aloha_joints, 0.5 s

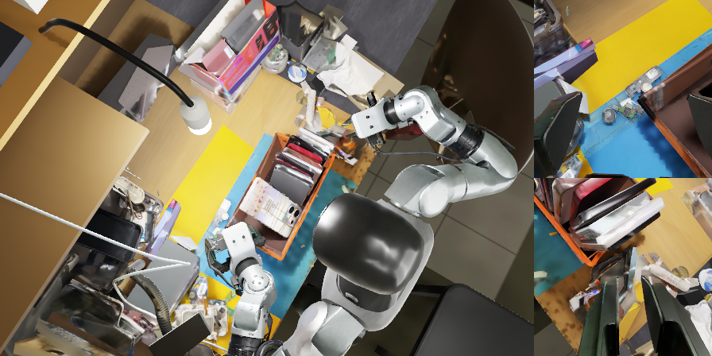R joints 33 -43 -47 -45 17 24 69, 156 -233 133, 52 44 -73, 79 -57 22, 16. L joints -40 80 -42 -51 -88 33 44, 252 92 111, 70 -33 -63, -54 -83 -17, 81. Camera 134 123 1142, 11 -17 -98, -84 -54 0
[-0.705, 1.391, -0.734, -0.891, -1.540, 0.583, 0.773, 0.99, 0.579, -0.746, -0.821, -0.789, 0.301, 0.425, 1.200, 0.20]

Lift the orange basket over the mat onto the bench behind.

[-0.558, 1.226, -0.785, -0.888, -1.462, 0.412, 1.029, 1.00, 0.619, -0.743, -0.691, -0.749, 0.121, 0.111, 1.222, 0.20]
